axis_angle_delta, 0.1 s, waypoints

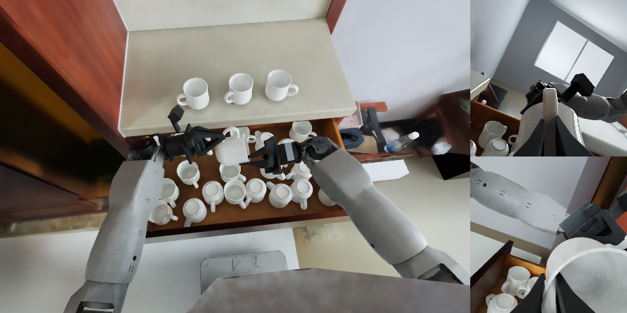R 401 5 324, -12 99 7, 94 9 33, 9. L 460 58 364, 0 -97 25, -87 12 48, 9. Base. Head -6 66. Camera 166 53 897, 40 -4 -92, -10 -99 0

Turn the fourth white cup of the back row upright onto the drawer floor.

right position: 0.0 -0.1 0.1; rotation: -1.00 0.04 -0.01 3.7; gripper: 0.0
left position: 0.1 0.2 -0.2; rotation: -1.00 0.07 0.01 3.7; gripper: 3.0
base: 0.0 0.0 0.0
head: 0.0 0.2
